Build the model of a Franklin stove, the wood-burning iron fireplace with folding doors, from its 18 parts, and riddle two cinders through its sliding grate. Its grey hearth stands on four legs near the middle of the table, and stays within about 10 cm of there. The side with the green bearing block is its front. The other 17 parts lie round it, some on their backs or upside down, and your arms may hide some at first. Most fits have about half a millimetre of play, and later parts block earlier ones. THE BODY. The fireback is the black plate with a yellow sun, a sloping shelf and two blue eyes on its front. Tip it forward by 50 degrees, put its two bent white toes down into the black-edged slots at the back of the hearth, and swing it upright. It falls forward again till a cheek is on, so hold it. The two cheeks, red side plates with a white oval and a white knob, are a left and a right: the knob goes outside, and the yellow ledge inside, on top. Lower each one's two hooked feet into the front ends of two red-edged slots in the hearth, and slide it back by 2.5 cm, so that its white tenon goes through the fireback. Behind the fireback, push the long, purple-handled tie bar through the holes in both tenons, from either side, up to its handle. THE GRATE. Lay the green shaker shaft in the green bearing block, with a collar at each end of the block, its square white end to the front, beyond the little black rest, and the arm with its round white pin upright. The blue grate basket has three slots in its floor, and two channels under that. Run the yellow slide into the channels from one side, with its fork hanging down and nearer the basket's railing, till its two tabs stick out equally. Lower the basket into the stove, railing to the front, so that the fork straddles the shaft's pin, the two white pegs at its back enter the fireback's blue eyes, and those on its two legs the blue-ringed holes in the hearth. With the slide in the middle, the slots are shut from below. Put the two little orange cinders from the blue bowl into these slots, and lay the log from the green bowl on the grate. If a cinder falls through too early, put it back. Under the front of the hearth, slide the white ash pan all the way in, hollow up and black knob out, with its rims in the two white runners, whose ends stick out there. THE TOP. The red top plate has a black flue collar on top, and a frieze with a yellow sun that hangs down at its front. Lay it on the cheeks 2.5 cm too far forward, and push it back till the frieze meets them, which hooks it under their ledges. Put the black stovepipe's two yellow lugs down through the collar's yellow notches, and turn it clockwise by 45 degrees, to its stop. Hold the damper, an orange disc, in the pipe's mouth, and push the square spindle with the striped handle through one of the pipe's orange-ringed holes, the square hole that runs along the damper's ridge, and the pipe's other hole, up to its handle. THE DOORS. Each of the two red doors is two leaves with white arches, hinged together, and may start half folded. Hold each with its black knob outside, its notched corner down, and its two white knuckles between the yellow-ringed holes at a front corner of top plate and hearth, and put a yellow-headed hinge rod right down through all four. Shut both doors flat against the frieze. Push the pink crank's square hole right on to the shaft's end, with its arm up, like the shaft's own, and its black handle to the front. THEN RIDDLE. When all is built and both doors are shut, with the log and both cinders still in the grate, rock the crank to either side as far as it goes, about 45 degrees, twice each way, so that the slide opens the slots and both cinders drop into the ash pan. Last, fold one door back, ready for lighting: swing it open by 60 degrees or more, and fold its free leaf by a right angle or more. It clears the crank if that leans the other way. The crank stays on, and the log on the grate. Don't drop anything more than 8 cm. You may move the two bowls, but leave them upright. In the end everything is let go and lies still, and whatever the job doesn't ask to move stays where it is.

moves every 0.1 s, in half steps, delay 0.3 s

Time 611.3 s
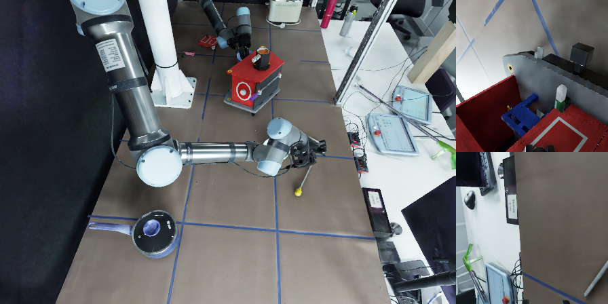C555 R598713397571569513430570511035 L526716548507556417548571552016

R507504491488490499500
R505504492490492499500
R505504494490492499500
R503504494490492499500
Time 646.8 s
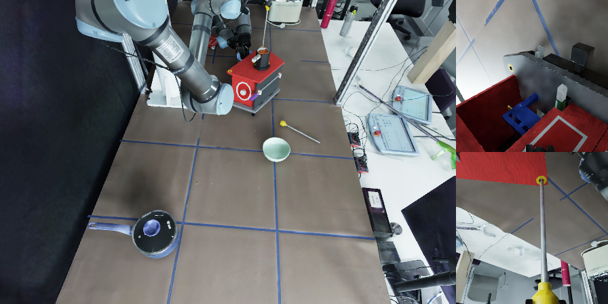C555 R547637564562561550437501577028 L525716548507556417548571552016

R502510500
R502510500
R502510500
R500510500
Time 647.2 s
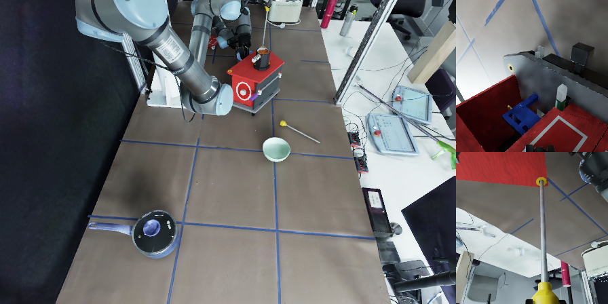C555 R547637564562561550437501577028 L525716548507556417548571552016

R500510500
R500508500
R500506500
R500504500
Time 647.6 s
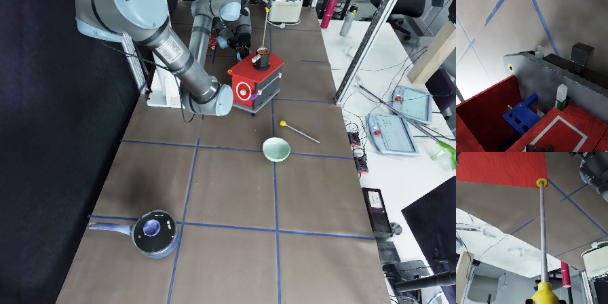C555 R547639564562561550437501577028 L525716548507556417548571552016

hold
hold
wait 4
R500502500
R500504500498500502490
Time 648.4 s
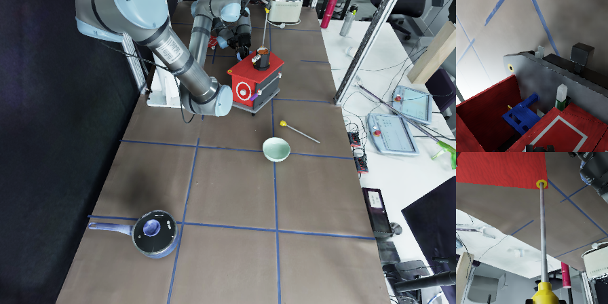C555 R547639564562561549437501578028 L525716548507556417548571552016

R500510500
R500516500
R500522500
R500528500
R500532500
R500534500
R500534500
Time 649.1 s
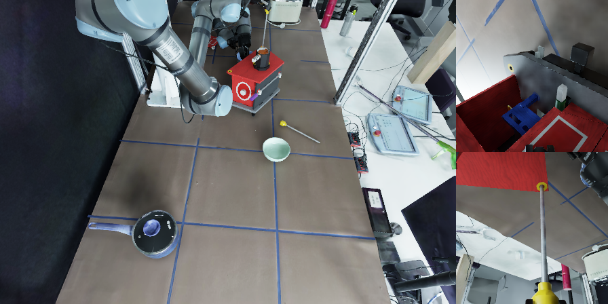C555 R547641564561562549437501578028 L525716548507556417548571552016

R500536500
R500534500
R500532500
R500526500
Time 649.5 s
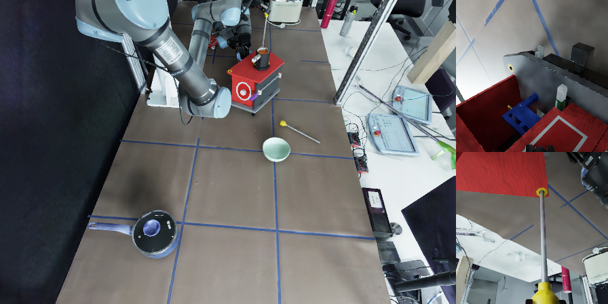C555 R547645564561562549437501578028 L525716548507556417548571552016

R500522500
R500518500
R500516500
R500514500
